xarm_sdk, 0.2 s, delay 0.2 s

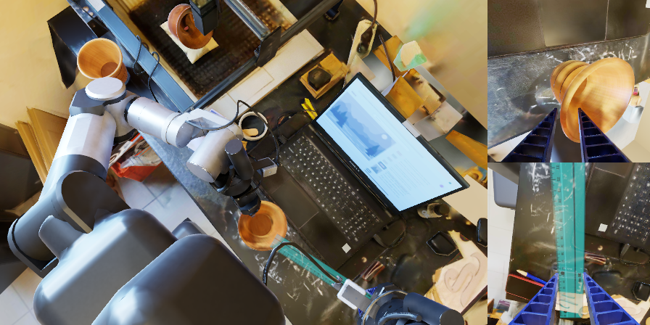R 241 -313 198, -2 10 -99, 98 17 0, 35. L 212 16 104, -9 -48 -87, -15 -86 49, 31. Camera 185 14 981, 12 12 -99, 68 -73 0
right.set_servo_cartesian([241.2, -312.7, 198.3, -179.9, -6.0, 100.0])
right.set_gripper_position(290)
left.set_servo_cartesian([212.1, 16.4, 103.8, 150.7, 0.0, -10.1])
left.set_gripper_position(252)

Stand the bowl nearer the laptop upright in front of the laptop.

right.set_servo_cartesian([241.1, -312.7, 198.1, -179.8, -6.0, 100.0])
right.set_gripper_position(0)
left.set_servo_cartesian([211.0, 19.0, 108.1, 151.0, 0.1, -10.0])
left.set_gripper_position(325)
